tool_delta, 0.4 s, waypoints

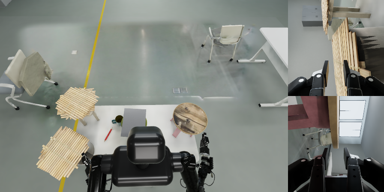R 524 1180 347, 23 5 97, 1 -100 5, 31. L -427 1138 179, -60 22 77, 14 97 -17, 28. Camera 1431, 1 85 52, 100 -2 0

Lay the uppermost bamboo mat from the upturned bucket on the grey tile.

R500500500500500500501 L458523485497500501501
